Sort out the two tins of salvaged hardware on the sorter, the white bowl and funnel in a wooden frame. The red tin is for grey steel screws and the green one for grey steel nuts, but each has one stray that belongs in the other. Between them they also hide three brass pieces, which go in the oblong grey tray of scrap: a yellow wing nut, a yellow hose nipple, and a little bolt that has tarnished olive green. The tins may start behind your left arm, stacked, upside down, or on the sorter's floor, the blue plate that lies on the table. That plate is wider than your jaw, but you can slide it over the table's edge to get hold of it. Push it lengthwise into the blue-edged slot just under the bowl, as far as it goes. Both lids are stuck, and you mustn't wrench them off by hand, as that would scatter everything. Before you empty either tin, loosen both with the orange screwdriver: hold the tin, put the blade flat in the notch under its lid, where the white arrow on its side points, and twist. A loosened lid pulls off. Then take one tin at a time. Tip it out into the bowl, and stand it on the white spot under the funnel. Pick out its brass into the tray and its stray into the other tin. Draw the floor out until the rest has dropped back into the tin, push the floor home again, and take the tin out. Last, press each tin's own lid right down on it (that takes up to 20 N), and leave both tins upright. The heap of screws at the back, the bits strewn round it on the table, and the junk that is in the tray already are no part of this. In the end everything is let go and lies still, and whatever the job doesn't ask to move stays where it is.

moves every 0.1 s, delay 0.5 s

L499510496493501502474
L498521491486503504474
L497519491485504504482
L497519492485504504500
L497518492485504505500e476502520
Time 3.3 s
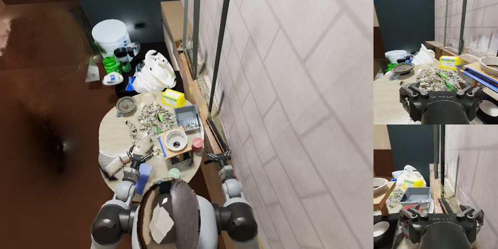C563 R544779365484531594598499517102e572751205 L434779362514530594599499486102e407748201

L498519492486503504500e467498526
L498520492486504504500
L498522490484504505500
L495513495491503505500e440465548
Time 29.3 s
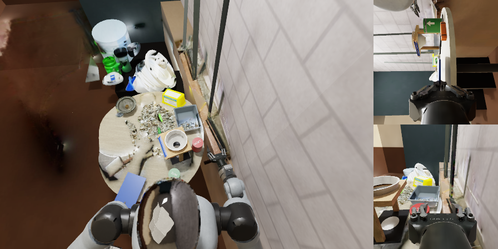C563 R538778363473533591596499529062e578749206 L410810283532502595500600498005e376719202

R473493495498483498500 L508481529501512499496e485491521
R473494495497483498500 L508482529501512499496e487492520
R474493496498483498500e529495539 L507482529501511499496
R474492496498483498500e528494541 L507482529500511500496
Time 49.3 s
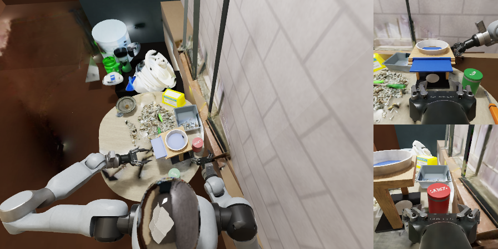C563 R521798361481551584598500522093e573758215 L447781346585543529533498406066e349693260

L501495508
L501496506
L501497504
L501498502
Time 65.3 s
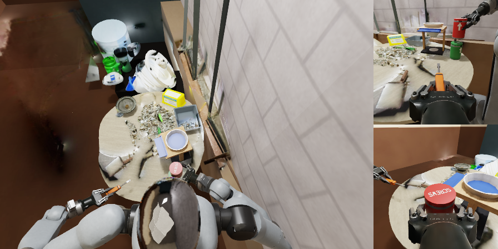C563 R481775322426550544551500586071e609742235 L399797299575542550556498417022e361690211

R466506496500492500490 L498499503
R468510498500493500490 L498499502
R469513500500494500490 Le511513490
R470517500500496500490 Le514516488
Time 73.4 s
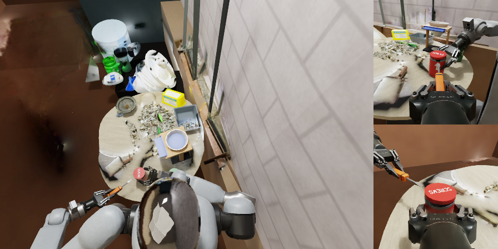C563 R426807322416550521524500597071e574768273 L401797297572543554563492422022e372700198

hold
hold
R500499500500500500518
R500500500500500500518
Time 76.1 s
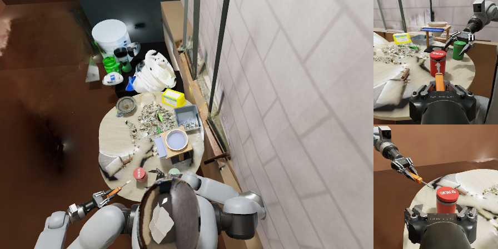C563 R440794312415551516518500598086e589761272 L400796297571543556563499422022e376702194

hold
hold
R500498502e500500501
R500492504500499502500e499502496
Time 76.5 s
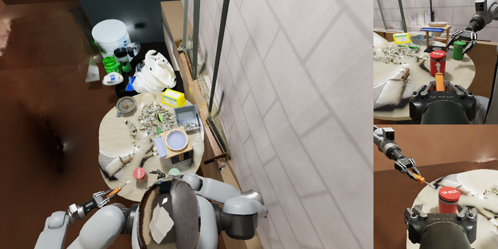C563 R441793310415551515517500599086e592759274 L400796297571543556563499422022e376702194

R499483507500498505500e497504488
R501476513500499508500e495506480
R504473516500500509500e494507474
R511474518501500509500e493507469
R519476518502499508500e492506465
R528483518503499506500e491505461
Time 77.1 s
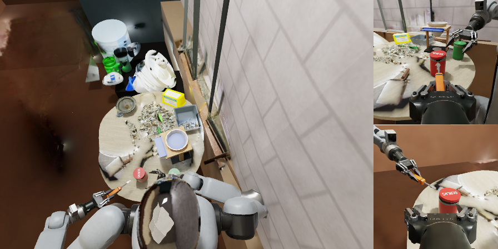C563 R441791310415550513516501599086e592759274 L400796297571543556563499422022e376702194

R536490515503499503500e490503459
R544500510502500500500e491500458
R550507505502500498500e491498458
R554515499501499496500e491496459
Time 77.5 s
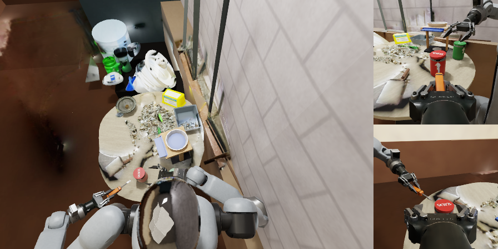C563 R444780315408538510512502599086e590762262 L400796297571543556563499422022e376702194

R556520494500499494500e491494462
R556524490499499492500e492493466
R552523486498499491500e493493471
R544520486498499492500e494493476
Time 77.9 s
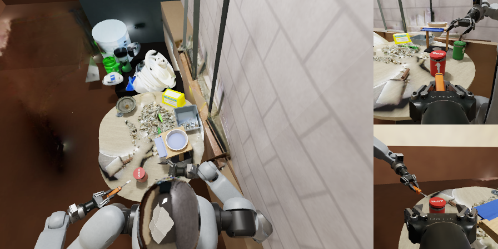C563 R459777319407535508508498600086e587763246 L400796297571543556563499422022e376702194

R534515488498499494500e495495482
R521509493498500496500e497497489
R509504498e498498495
R502501500
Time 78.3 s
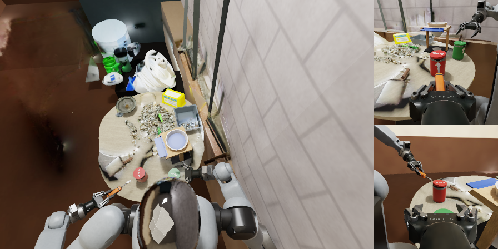C563 R479784316409542505504498600086e584761232 L400796297571543556563499422022e376702194

hold
hold
hold
R500511510500498500507 L512500495
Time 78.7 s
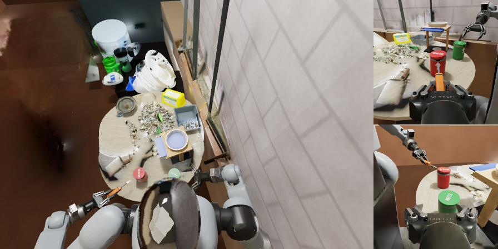C563 R493790311414550502502500600086e583759225 L400796297571543556563499422022e376702194

R498521520500496500507 L524500491
R495527523500496500505e517506538 L533499489500501499490
R492526519500496500500e521501537 L534498490500502499490
R486527508499497499500 L533497492e518505486
R477522502 L532497494500501499490e519507486
R482513498e503501509 L522497499
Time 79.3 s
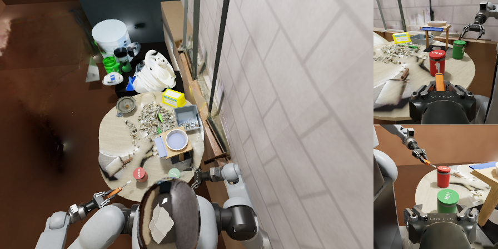C563 R493793314414550500500500600090e583760228 L402797296570544556563499422022e377702193

R485509499e507499510 L520497502
R487511500 L521499502501501500490
R484511498 L523497501
R491506499 L513497502
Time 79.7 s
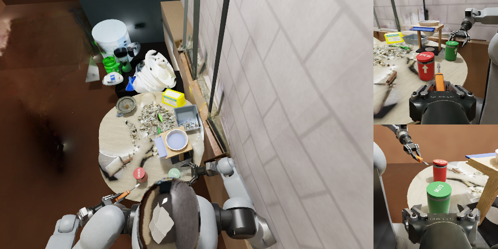C563 R488803320414551497496500600093e586762240 L415797292571544555562498421022e383702188

R496503499e505499505 L511498502
R498502500e507498505 L511499503
R500502499 L512498502e507506496
R500502500 L510498502e507505496
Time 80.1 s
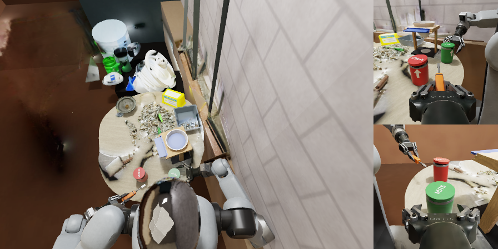C563 R481807319414550496496500600093e585763242 L423797292572544554560499420022e387703186

R499502500 L510498502
R499502500 L510498502
R499501500 L510498502
R499501500 L508498502
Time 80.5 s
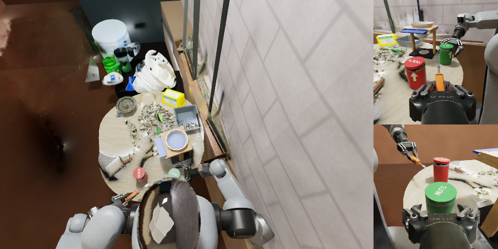C563 R479808319413550496496500600093e585763243 L426797293572544554560499420022e388704185

R499501500500500500460 L505498501
R499501500500500500460 L502498501
R499501500500500500460 L502498501
R500501499500500500460e504499503 L502498501
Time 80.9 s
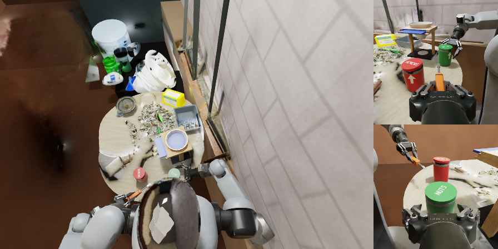C563 R479808319414550496496500600093e586763244 L430797293572544554560499420022e390706184

R500501499500500500460e504499503 L502498501
R501501499500499499460 L501499500
L501499500
hold
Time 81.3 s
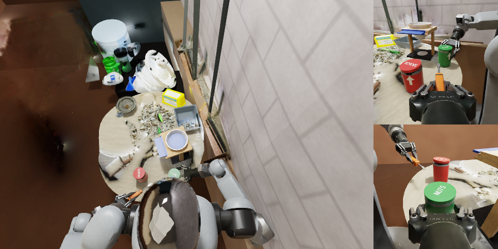C563 R479808319413550496496500600071e586763244 L431797293572544554560499420022e390706184

hold
hold
R501499501500507500490 L514499502
R501496502500515500490 L527499504500501500490
